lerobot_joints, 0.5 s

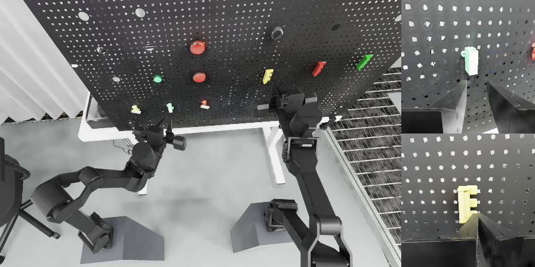R joints -8 54 35 21 -12 1, 355 -314 301, 100 7 2, 7 -100 0, 0. L joints -45 98 30 67 -24 2, 355 49 162, 94 -35 -1, -35 -94 -3, 21. Camera -100 -49 836, 50 -2 -86, -9 -100 -2
{"right_j1.pos": -8.2, "right_j2.pos": 53.9, "right_j3.pos": 34.7, "right_j4.pos": 20.5, "right_j5.pos": -12.4, "right_j6.pos": 0.5, "right_grip.pos": 0, "left_j1.pos": -44.5, "left_j2.pos": 97.6, "left_j3.pos": 29.8, "left_j4.pos": 67.3, "left_j5.pos": -23.9, "left_j6.pos": 1.6, "left_grip.pos": 24}

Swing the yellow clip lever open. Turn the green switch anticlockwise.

{"right_j1.pos": -7.3, "right_j2.pos": 62.9, "right_j3.pos": 39.1, "right_j4.pos": 25.3, "right_j5.pos": -11.3, "right_j6.pos": 0.5, "right_grip.pos": 0, "left_j1.pos": -43.0, "left_j2.pos": 100.3, "left_j3.pos": 37.1, "left_j4.pos": 65.0, "left_j5.pos": -24.0, "left_j6.pos": 2.0, "left_grip.pos": 25}
